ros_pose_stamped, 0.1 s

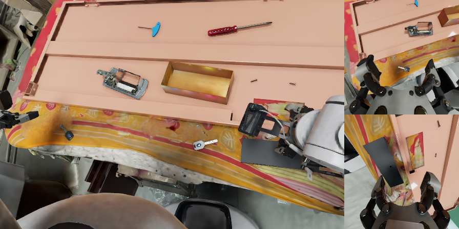R 321 -292 120, 28 17 -95, 91 -36 21, 101. L 356 444 234, 73 -30 -61, -40 -92 -3, 121. Camera 148 -198 732, 32 31 -90, 11 -95 -29
right_pose: {position: {x: 0.3210, y: -0.2916, z: 0.1204}, orientation: {x: 0.807, y: 0.567, z: 0.165, w: 0.012}}
right_gripper: {position: 0.1005}
left_pose: {position: {x: 0.3559, y: 0.4442, z: 0.2340}, orientation: {x: 0.876, y: -0.189, z: 0.436, w: 0.079}}
left_gripper: {position: 0.1206}

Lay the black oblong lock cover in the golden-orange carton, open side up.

right_pose: {position: {x: 0.2897, y: -0.2901, z: 0.1013}, orientation: {x: 0.757, y: 0.648, z: 0.079, w: 0.040}}
right_gripper: {position: 0.1001}
